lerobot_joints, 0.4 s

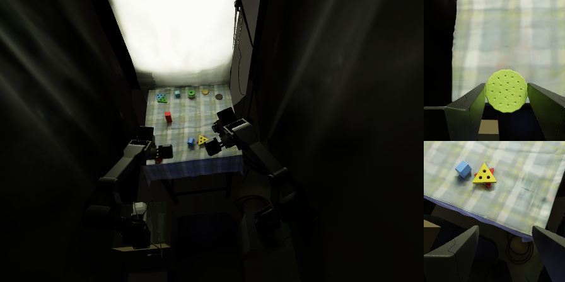R joints 22 83 72 -50 -1 0, 332 -113 167, 45 19 -87, 39 -92 0, 56. L joints -10 87 55 -29 -5 -9, 358 202 75, 49 1 -87, 1 -100 0, 39. Camera -145 -46 933, 54 -2 -84, -8 -100 -3
{"right_j1.pos": 22.2, "right_j2.pos": 83.2, "right_j3.pos": 72.2, "right_j4.pos": -49.5, "right_j5.pos": -0.6, "right_j6.pos": -0.4, "right_grip.pos": 65, "left_j1.pos": -10.0, "left_j2.pos": 87.1, "left_j3.pos": 54.7, "left_j4.pos": -28.8, "left_j5.pos": -5.3, "left_j6.pos": -9.3, "left_grip.pos": 45}

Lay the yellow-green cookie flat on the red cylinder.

{"right_j1.pos": 22.2, "right_j2.pos": 83.2, "right_j3.pos": 72.2, "right_j4.pos": -49.5, "right_j5.pos": -0.6, "right_j6.pos": -0.4, "right_grip.pos": 65, "left_j1.pos": -10.1, "left_j2.pos": 85.3, "left_j3.pos": 57.9, "left_j4.pos": -33.7, "left_j5.pos": -5.4, "left_j6.pos": -9.4, "left_grip.pos": 75}
